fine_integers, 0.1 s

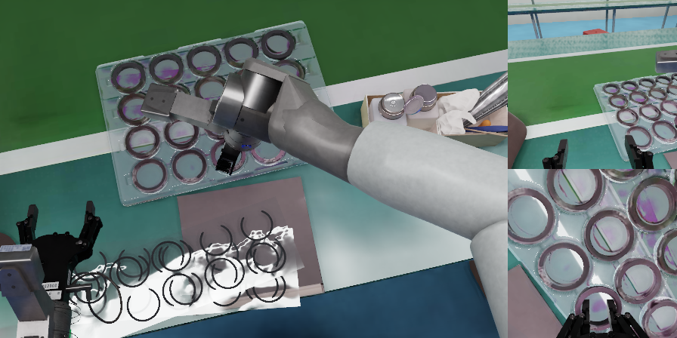R 548 -25 16, 15 12 -98, 84 -54 7, 21. L 469 222 138, 95 -17 -25, -17 -99 2, 70. Camera 169 20 998, 33 -8 -94, -22 -97 0
54788,-2453,1592,-27145,-14942,-3002,2062,46858,22195,13845,23924,-1882,18419,7020

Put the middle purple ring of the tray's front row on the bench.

54668,-2546,2830,-27200,-14851,-2997,2828,46858,22195,13845,23924,-1882,18419,7020
